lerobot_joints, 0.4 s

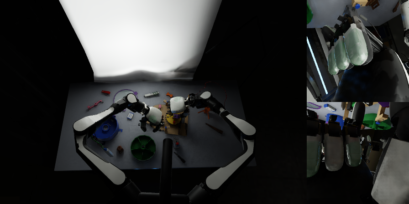R joints -22 -75 90 -100 58 10, 414 -78 76, -60 9 -80, -10 -99 -3, 44, tips 43 105 67, 49 39 76, 19 76 -1, 32 72 -13, 47 73 -29. L joints 18 -69 75 116 -64 -40, 297 82 109, -65 12 -75, -3 -99 -13, 35, tips 14 -102 67, 19 -43 74, 9 -76 -4, 27 -74 -14, 44 -77 -30. Camera -31 42 1209, 42 2 -91, 5 -100 0
{"right_j1.pos": -21.7, "right_j2.pos": -74.9, "right_j3.pos": 89.7, "right_j4.pos": -99.6, "right_j5.pos": 58.2, "right_j6.pos": 9.8, "right_grip.pos": 46, "right_thumb_x.pos": 43.1, "right_thumb_y.pos": 104.6, "right_thumb_z.pos": 66.7, "right_index_x.pos": 48.6, "right_index_y.pos": 38.8, "right_index_z.pos": 75.7, "right_middle_x.pos": 19.3, "right_middle_y.pos": 75.9, "right_middle_z.pos": -1.1, "right_ring_x.pos": 32.1, "right_ring_y.pos": 72.2, "right_ring_z.pos": -12.9, "right_little_x.pos": 46.6, "right_little_y.pos": 72.7, "right_little_z.pos": -28.6, "left_j1.pos": 18.2, "left_j2.pos": -68.6, "left_j3.pos": 74.7, "left_j4.pos": 116.1, "left_j5.pos": -63.6, "left_j6.pos": -40.1, "left_grip.pos": 38, "left_thumb_x.pos": 14.0, "left_thumb_y.pos": -101.5, "left_thumb_z.pos": 66.8, "left_index_x.pos": 19.0, "left_index_y.pos": -42.7, "left_index_z.pos": 73.7, "left_middle_x.pos": 9.0, "left_middle_y.pos": -75.9, "left_middle_z.pos": -4.3, "left_ring_x.pos": 27.1, "left_ring_y.pos": -74.1, "left_ring_z.pos": -14.2, "left_little_x.pos": 44.4, "left_little_y.pos": -77.1, "left_little_z.pos": -29.7}

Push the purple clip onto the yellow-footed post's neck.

{"right_j1.pos": -22.7, "right_j2.pos": -75.5, "right_j3.pos": 90.6, "right_j4.pos": -98.7, "right_j5.pos": 58.5, "right_j6.pos": 8.7, "right_grip.pos": 56, "right_thumb_x.pos": 43.0, "right_thumb_y.pos": 105.6, "right_thumb_z.pos": 66.8, "right_index_x.pos": 48.5, "right_index_y.pos": 37.7, "right_index_z.pos": 75.9, "right_middle_x.pos": 19.3, "right_middle_y.pos": 75.9, "right_middle_z.pos": -1.1, "right_ring_x.pos": 32.1, "right_ring_y.pos": 72.2, "right_ring_z.pos": -12.9, "right_little_x.pos": 46.6, "right_little_y.pos": 72.7, "right_little_z.pos": -28.6, "left_j1.pos": 18.2, "left_j2.pos": -68.6, "left_j3.pos": 74.7, "left_j4.pos": 116.1, "left_j5.pos": -63.6, "left_j6.pos": -40.1, "left_grip.pos": 43, "left_thumb_x.pos": 14.1, "left_thumb_y.pos": -100.6, "left_thumb_z.pos": 66.7, "left_index_x.pos": 19.0, "left_index_y.pos": -42.9, "left_index_z.pos": 73.6, "left_middle_x.pos": 9.0, "left_middle_y.pos": -75.9, "left_middle_z.pos": -4.3, "left_ring_x.pos": 27.1, "left_ring_y.pos": -74.1, "left_ring_z.pos": -14.2, "left_little_x.pos": 44.4, "left_little_y.pos": -77.1, "left_little_z.pos": -29.6}
